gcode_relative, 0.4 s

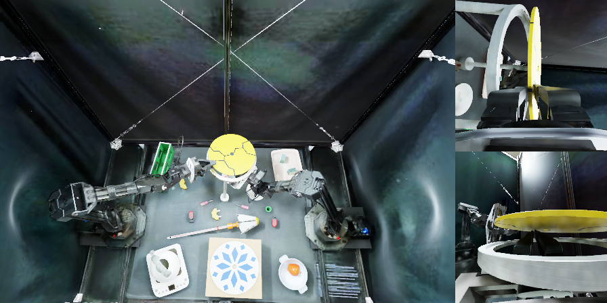R 237 -10 243, 38 67 64, 87 -50 0, 0. L 212 52 262, 51 -84 -21, 12 -17 98, 5. Camera -204 -2 1250, 43 0 -90, 1 -100 1

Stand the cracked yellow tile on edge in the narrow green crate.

T1 G91 G1 X-0.5 Y-0.1 Z-1.1 A0.0 B-0.2 C0.1 S0.0
T2 G91 G1 X-0.3 Y1.1 Z6.9 A-0.4 B0.0 C-0.2 S0.0
